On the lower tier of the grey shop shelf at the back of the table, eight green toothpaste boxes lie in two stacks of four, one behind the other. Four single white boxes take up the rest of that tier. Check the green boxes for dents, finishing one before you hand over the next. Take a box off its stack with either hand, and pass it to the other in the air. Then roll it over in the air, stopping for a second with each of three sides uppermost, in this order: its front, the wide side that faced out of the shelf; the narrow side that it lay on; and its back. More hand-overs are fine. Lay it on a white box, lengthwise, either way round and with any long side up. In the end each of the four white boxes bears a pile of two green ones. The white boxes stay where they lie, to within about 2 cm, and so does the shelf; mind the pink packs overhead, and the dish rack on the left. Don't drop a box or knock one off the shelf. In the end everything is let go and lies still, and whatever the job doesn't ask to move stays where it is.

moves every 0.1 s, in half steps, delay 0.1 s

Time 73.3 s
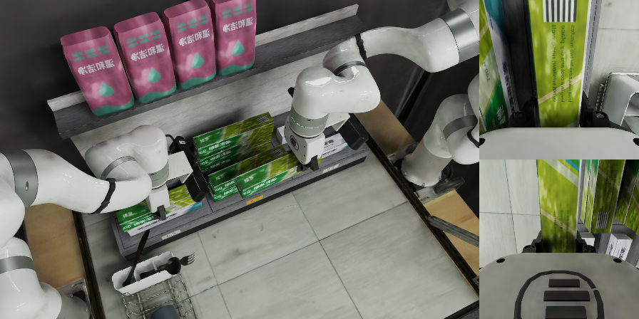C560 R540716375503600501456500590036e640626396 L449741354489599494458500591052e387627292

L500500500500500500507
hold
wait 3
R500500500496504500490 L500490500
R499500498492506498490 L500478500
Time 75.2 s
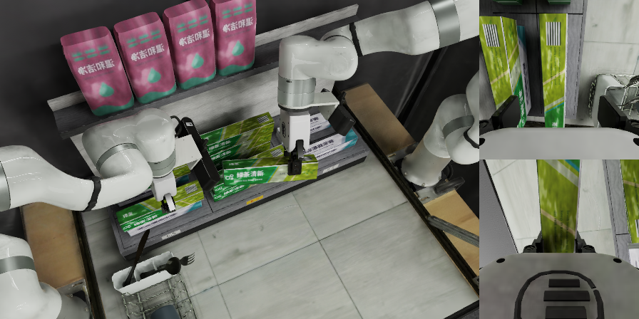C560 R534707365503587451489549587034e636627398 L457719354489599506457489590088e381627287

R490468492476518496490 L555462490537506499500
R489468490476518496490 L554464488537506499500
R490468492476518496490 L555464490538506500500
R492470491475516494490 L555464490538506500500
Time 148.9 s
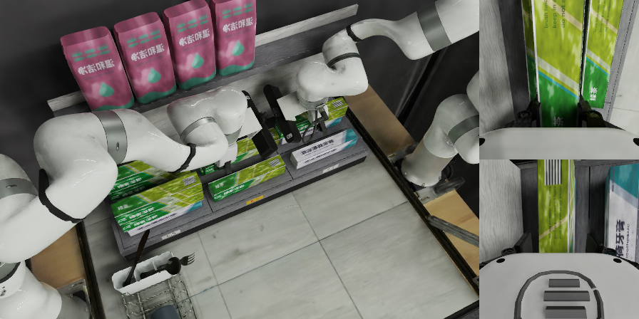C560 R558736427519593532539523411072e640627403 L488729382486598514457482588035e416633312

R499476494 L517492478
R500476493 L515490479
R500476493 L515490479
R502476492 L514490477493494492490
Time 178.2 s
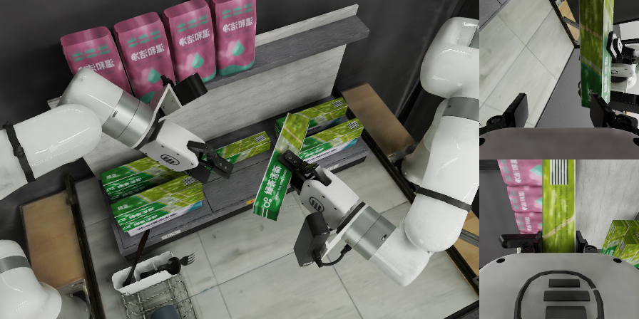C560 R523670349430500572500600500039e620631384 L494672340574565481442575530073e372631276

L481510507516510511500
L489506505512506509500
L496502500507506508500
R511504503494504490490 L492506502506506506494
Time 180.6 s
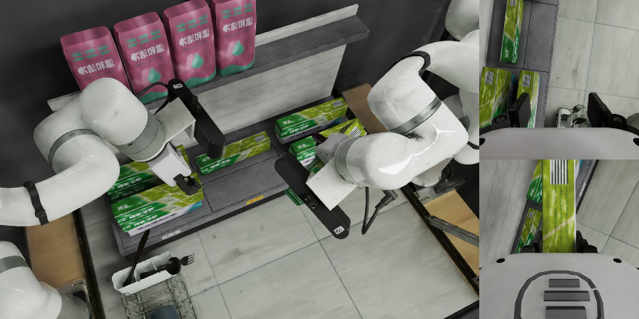C560 R549680355499587550569536437039e628628390 L476684346527595512449504586068e374631272

R513500506491506485490 L489504502510506508500
R512500504491504485490 L489504502509506506500
R509500504490504487490 L492504502507506508500
R519488507486508481490 L480492505511508510500
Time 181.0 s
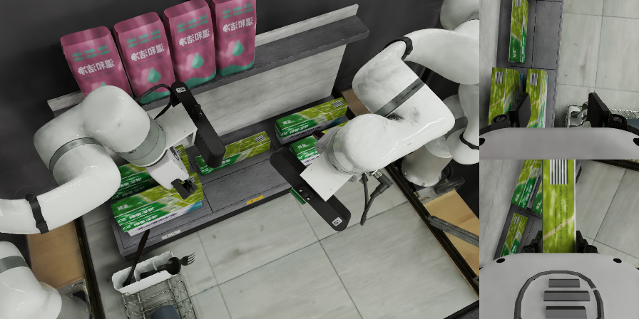C560 R552680356511590543570524432039e626629391 L474684347523596517453496588068e373632271

R530478510481508472490 L470478509513510511500
R516482507483508475490 L478480506511508507500
R507490503485508479490 L489490505508506505500
R501498502490504487490 L496498500
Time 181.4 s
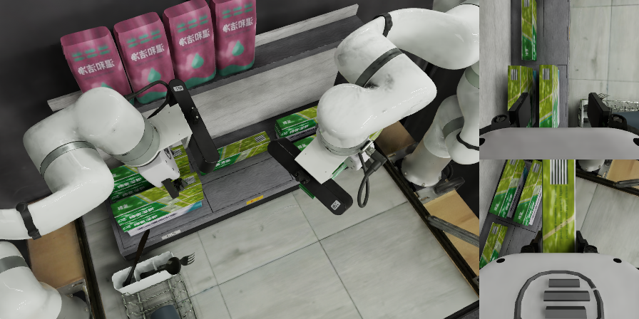C560 R558676356530590530569501427039e623629392 L470681348518596523459486590068e372633269

R495500503
hold
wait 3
L506510510e507496508
L526534536e526484527
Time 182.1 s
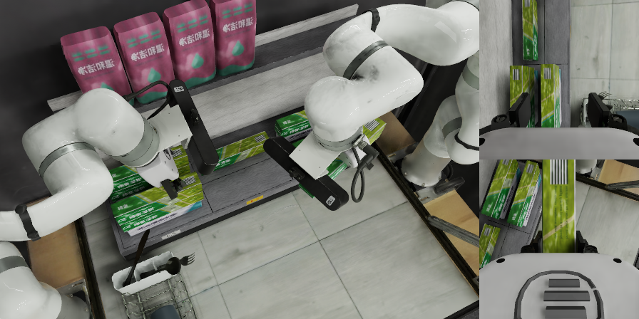C560 R557676357532590529568500427039e621630392 L470681349518595524459485590068e375632272

L549572566497498499500e554474554
L562610586e577468577
L563640595e591474592
L554660589e600484599
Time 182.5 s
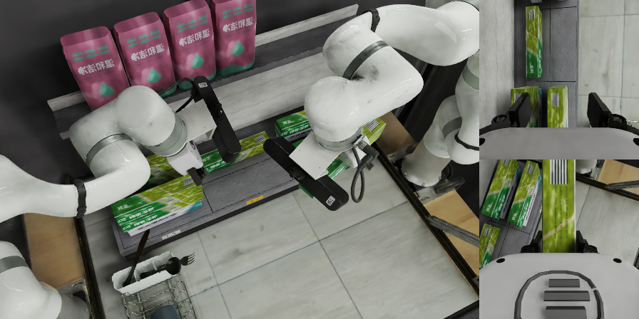C560 R557676357532590529568500427039e621630392 L483699366520595525459485590068e387628284

L541668578496498505500e600498596
L526658562497500507500e590508586
L514630543e571514567
L505584523e544512541
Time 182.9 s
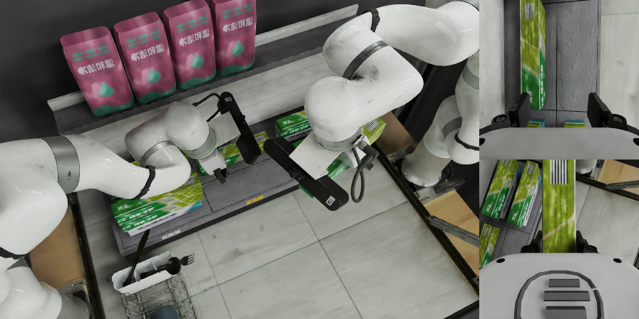C560 R557676357532590529568500427039e621630392 L490726379518595524459485590068e402627298

L498536508e517506516
L498508501
hold
hold
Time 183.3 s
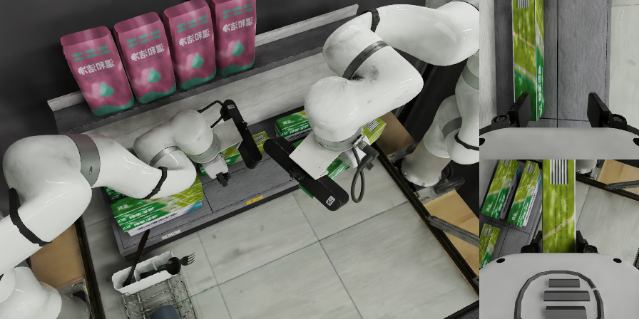C560 R557676357532590529568500427039e620630392 L491733381517596523459485590068e407629303

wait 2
R497498490491504496490 L496502512
R493496481480508491490 L493504523
R488494484474510488490 L493504530
R487494482468512486490 L494504529
R487494482466514486490 L492506529
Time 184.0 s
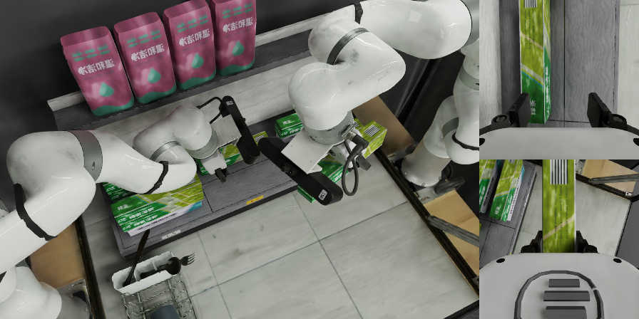C560 R556675352541591509562479425039e617631394 L489734385517596523459485590068e408629305

R488496484467514485490 L492506529
R488496484468512486490 L492506529
R489496481467512485490 L493504527
R490496483469512484490 L495510526
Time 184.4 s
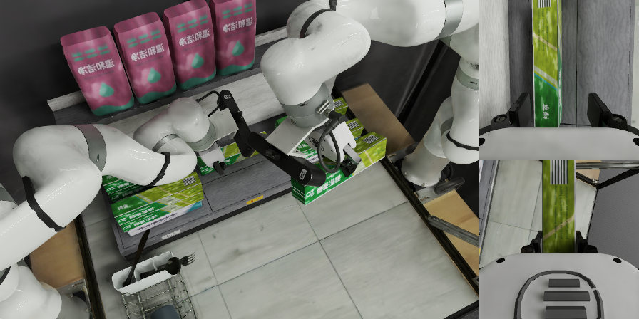C560 R554674347550584482552454428039e614632397 L488735391517596523459485590068e410630308

R489498486469512484490 L497514525
R490498483467512485490 L498520520
R490498483467514485490 L501524513
R491498482469514484490 L503528510
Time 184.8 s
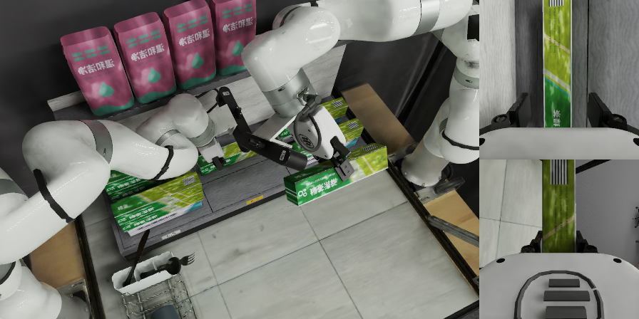C560 R552672342556571457539431439039e612633400 L488739395517596524459485590068e412632311

R492500484469512484490 L504530507
R492500484467512485490 L504528507
R491498482466512483490 L504528507
R491498482468512482490 L504528507
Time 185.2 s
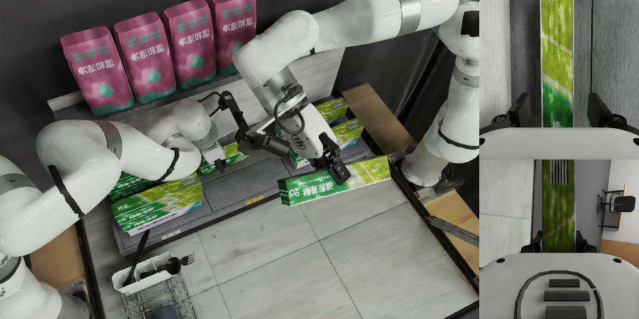C560 R550671337558550436526414456039e612633403 L489745396517596524459485590068e415633314

R492500484469512484490 L504528507
R492500484469512484490 L501526506
R491500482468512482490 L501522506
R491500482466512483490 L502512503500498500460
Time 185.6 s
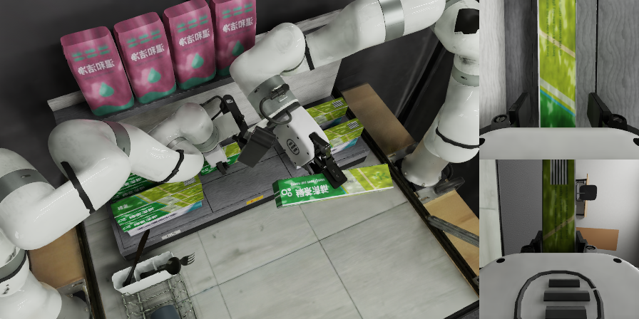C560 R548669333557529423514404474039e611634405 L489749398517596524459485590068e417635316

R491500482466510483490 L501504502500500500460
R497500488472508484490 L501498502500500500469
R501502497477508486490 L500498500500500500487
R501502502489506493490 L500498500500500500490
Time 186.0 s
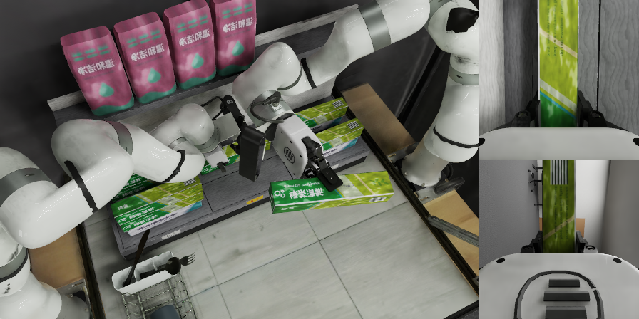C560 R546668330553504415502400496039e609635406 L489750398517596524459485590037e418635317

R503504501 L500496500500500500491
L501488497500500500491
L504480495
L508480490
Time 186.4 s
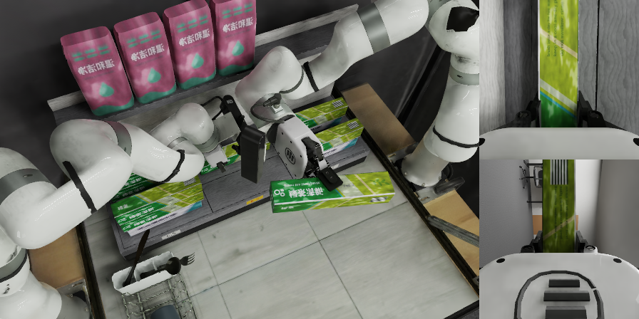C560 R546669330551500414500400499039e609635407 L489748397517596523459485590035e417635316

L511482487
L508486483
L508488483
L508488483
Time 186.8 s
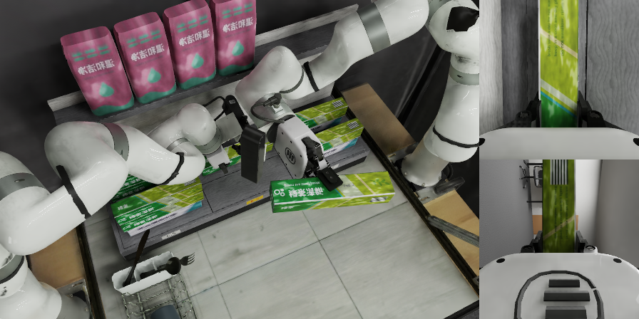C560 R546669330551500414500400499039e609635407 L491746394517596524459485590035e416634314

L510488482
L510488482
L510488482
L505492490
